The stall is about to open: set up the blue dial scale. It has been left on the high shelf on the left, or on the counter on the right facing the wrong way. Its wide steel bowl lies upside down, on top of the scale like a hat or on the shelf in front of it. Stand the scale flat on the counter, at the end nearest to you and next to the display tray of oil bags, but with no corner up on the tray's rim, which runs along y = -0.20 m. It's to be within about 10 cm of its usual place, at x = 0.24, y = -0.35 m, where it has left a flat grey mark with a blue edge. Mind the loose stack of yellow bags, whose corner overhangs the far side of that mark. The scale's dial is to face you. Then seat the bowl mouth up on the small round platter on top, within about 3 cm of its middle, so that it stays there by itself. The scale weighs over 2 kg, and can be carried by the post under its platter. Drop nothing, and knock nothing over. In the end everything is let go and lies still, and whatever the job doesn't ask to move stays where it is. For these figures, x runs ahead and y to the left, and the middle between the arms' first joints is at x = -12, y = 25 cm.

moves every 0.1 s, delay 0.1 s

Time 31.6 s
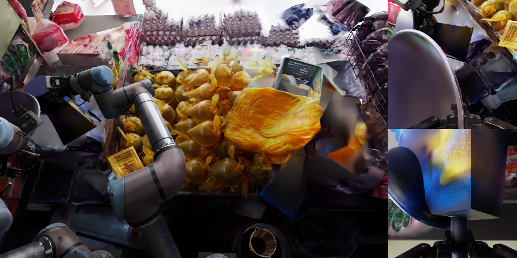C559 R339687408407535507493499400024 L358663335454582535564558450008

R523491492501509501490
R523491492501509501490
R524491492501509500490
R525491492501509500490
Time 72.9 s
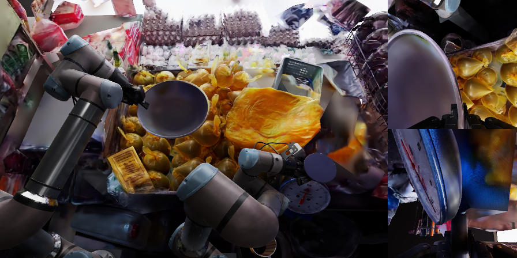C559 R613735335594535494506500600024 L447685385556582486420557517008

R500502500
R500502500
R500502501
R500502501
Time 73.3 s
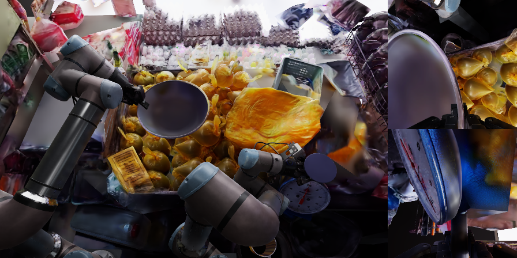C559 R613735335594534494507500600024 L447685385556582486420557517008

R500502501
R500502501
R500502501
R500502501
R500502501
R500502501
R500502501
R500502501
R500502501
R500502501
R500502501499500501529
R500502501499500501529
R500502501499500501529
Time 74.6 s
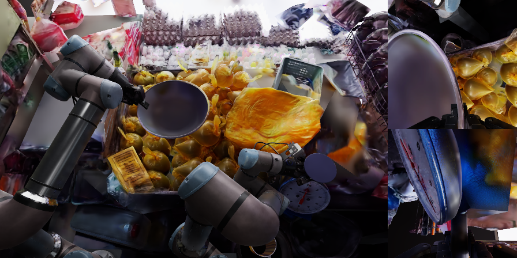C559 R613735335594534494507500600024 L447685385556582486420557517008

R500502500499500501529
R500501500500500500526
R500501500500500500510
hold
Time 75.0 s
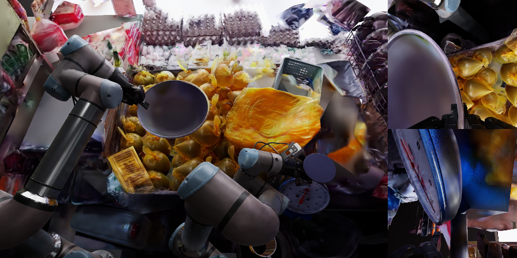C559 R613735335594534494507500600053 L447685385556582486420557517008

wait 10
R487495502
R458485506
R430474508
R423470506
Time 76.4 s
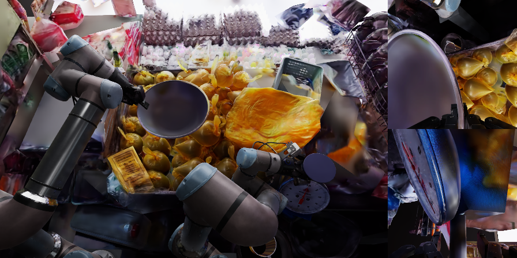C559 R610734336594534494507500600053 L447685385556582486420557517008

R437475504
R458483501
R477490500
R489494500
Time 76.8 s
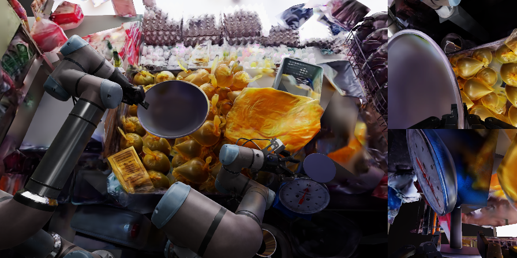C559 R594728337594534494507500600053 L447685385556582486420557517008

R495497500
R497498500
R499498499
hold
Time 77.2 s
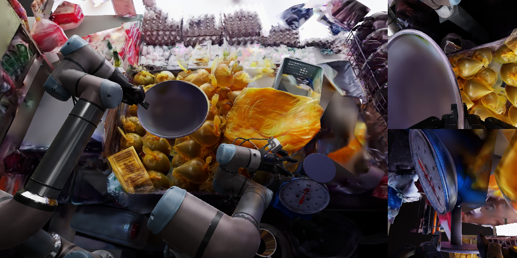C559 R592728337594534494507500600053 L447685385556582486420557517008

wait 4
R502498502
R505489505500499501500
R509475510500497502500
R515455515501495502500
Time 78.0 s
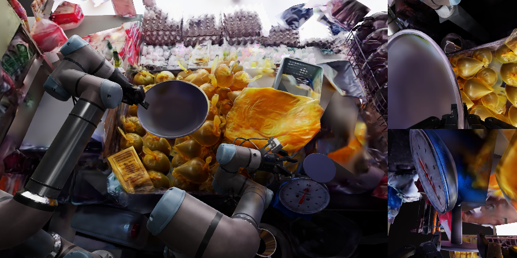C559 R593726337594535494506500600053 L447685385556582486420557517008

R519435518501493503500
R520413518501491503500
R519392514501490503500
R514373507501488503500
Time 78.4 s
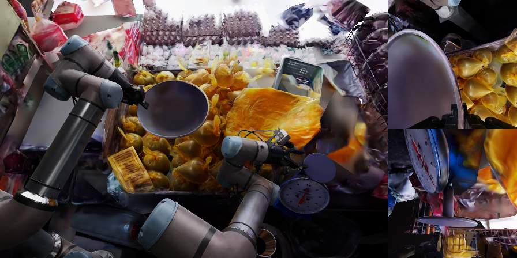C559 R597713341593537499501500600053 L447685385556582486420557517008

R508397502501491502500
R500386493501489502500
R490376482501488501500
R489400483501491501500
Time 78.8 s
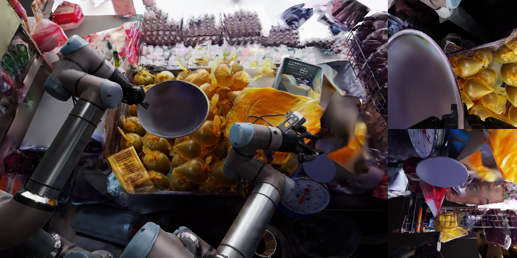C559 R599686342592539507492499600053 L447685385556582486420557517008

R478387472501489500500
R466381462500488499500
R469404467500491499500
R457397458500490498500
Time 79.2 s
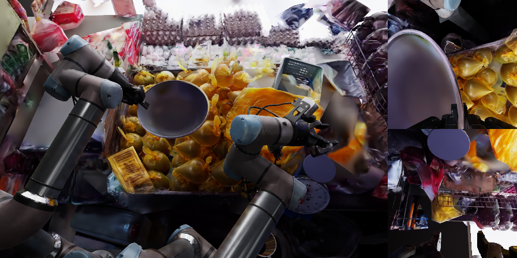C559 R594655335591539517482498598053 L447685385556582486420557517008

R446398451500489498500
R455420460500491498500
R445420454500491497500
R440425452500491497500
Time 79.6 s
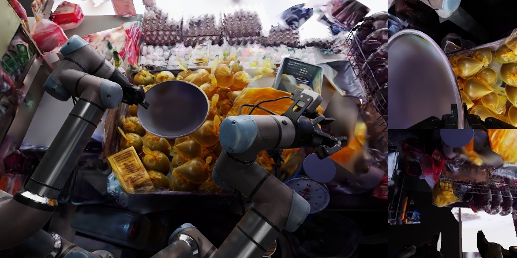C559 R584634325590537524474499597053 L447685385556582486420557517008

R437430451500491497500
R439440455500492497500
R451455465500494498500
R466471476500496498500
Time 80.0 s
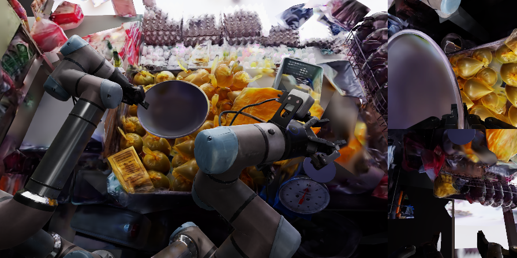C559 R570618313589535531467499595053 L447685385556582486420557517008

R480483486
R489491492
R495495496
R497498498
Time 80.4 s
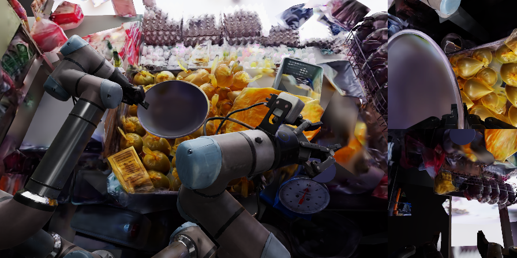C559 R566614310588534532466500594053 L447685385556582486420557517008

R498499499
hold
hold
hold
hold
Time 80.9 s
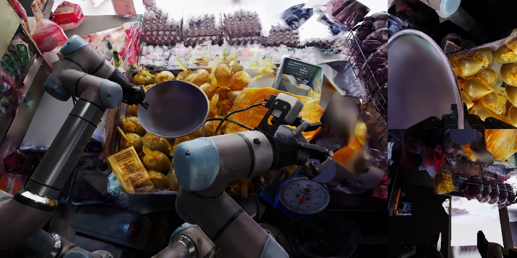C559 R565613309588534532466500594053 L447685385556582486420557517008

hold
L508501501
L532505505501500501492
L569511509501501503492
L614519509501501504492
L602517506501501503492
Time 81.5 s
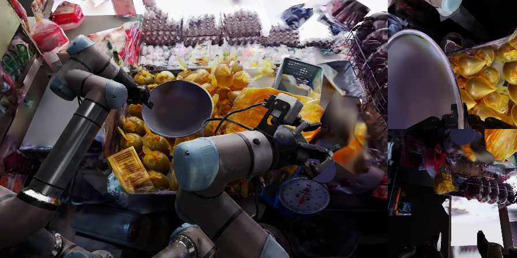C559 R565613309588534532466500594053 L456687386554583486419556517008

L637523498501501504492
L607517495
L644523482
L613518483
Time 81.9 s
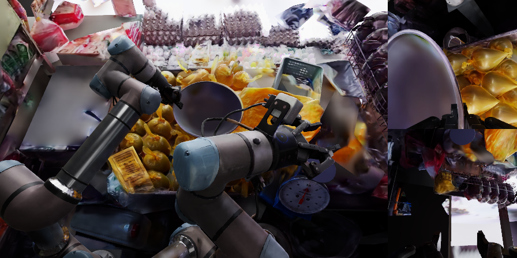C559 R565613309588534532466500594053 L482691388552584486418554518008

L652525463502500501492
L619520468
L654527444502500499492
L619521453
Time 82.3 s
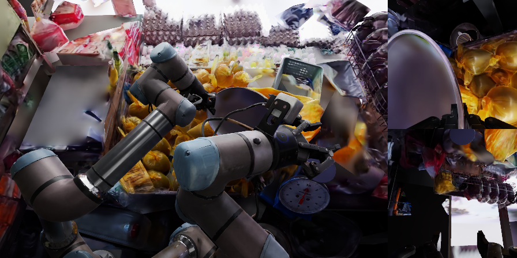C559 R565613309588534532466500594053 L518697381551585487417552519008

L647527428500499498492
L611520441
L631525419499499497492
L598519436
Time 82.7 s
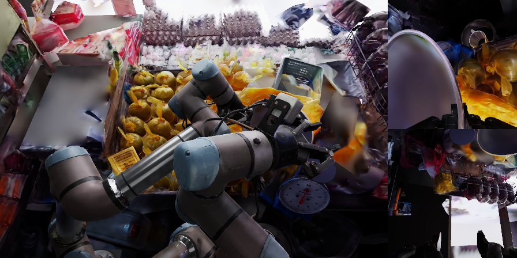C559 R565613309588534532466500594053 L546702369552585488417553518008

L608522420499499497492
L579516438
L579517432499499497492
L564514441
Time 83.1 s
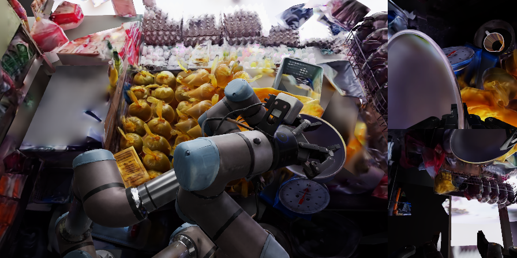C559 R565613309588534532466500594053 L573707352554583488419555517008

L547510456
L530506471
L517503484
L508502492
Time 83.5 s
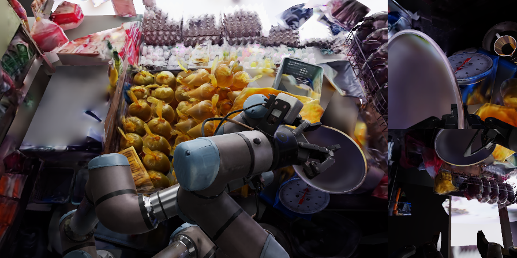C559 R565613309588534532466500594053 L584710342555582488419557517008

L504501496
L502501498
hold
hold
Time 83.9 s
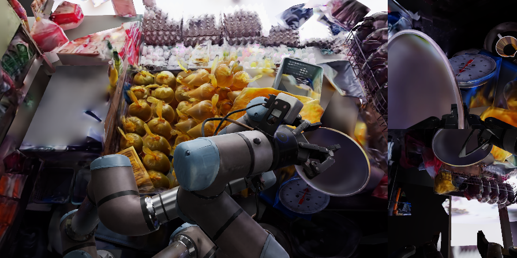C559 R565613309588534532466500594053 L585710341555582488419557517008

hold
hold
hold
hold
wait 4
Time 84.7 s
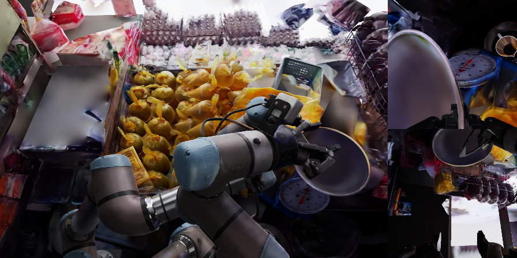C559 R565613309588534532466500594053 L585710341555582488419557517008

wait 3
L500501500
L500502500
L499504501
L499504501
L499505501
L499505501
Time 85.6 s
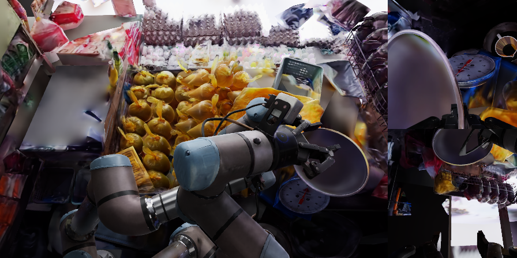C559 R565613309588534532466500594053 L585712341555582488419557517008

L500504501
L500504501
L500503501
L500503501
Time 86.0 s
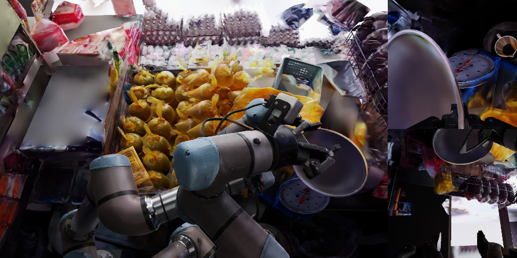C559 R565613309588534532466500594053 L584713341555582488419557517008

L500503501
L500503501
L500503501
L500503501
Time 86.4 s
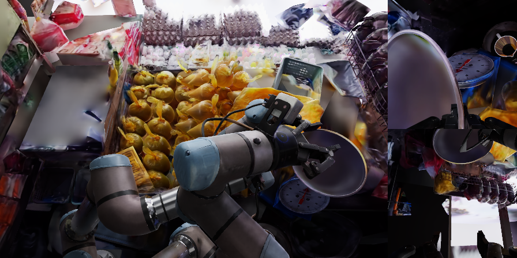C559 R565613309588534532466500594053 L584714341555582488419557517008

L500503501
L500503501
L499503501
L499503501
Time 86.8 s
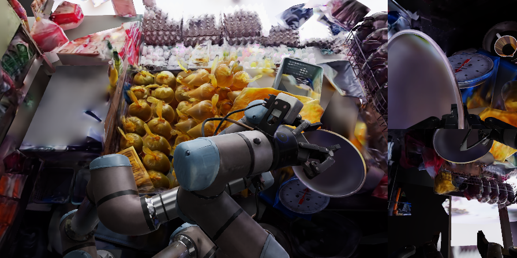C559 R565613309588534532466500594053 L584715341555582488419557517008

L500502501
hold
hold
hold
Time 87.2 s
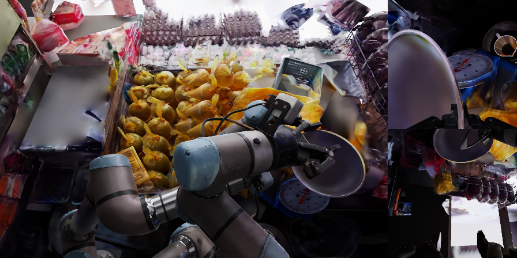C559 R565613309588534532466500594053 L584715341555582488419557517008

hold
L500500501501500500531
L500500500501500500531
L500500500501500500531
L500500500500500500531
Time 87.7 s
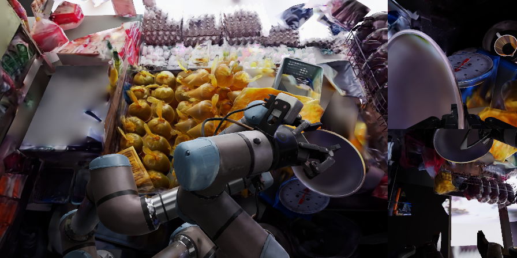C559 R565613309588534532466500594053 L584715342555582488419557517012

L500500499500500500523
L500500499500500500508
hold
hold
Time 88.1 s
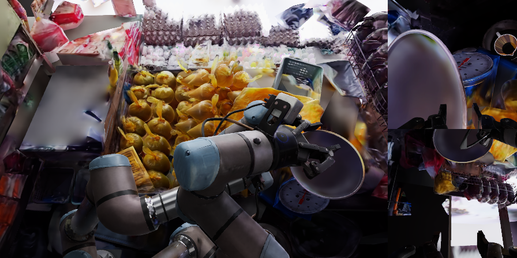C559 R565613309588534532466500594053 L584715342555582488419557517039

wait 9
L484474506
L452426513
L434403516
L441413514
L456438509
